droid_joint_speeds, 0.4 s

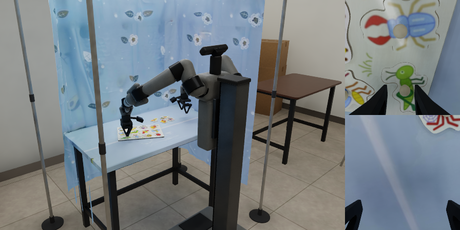R joints -40 42 -42 -89 -25 46 -78, 514 -269 81, 0 0 -100, 94 -33 0, 88. L joints -50 39 -60 -71 -24 0 -66, 510 233 31, 1 -1 -100, -93 38 -1, 28. Camera -1060 1173 820, 72 -61 -34, -65 -76 0

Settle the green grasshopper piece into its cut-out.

[0.00, 0.00, 0.00, 0.00, 0.00, 0.00, 0.00, 0.00, -0.20, 0.24, -0.16, -0.37, -0.02, -0.43, -0.02, 0.09]
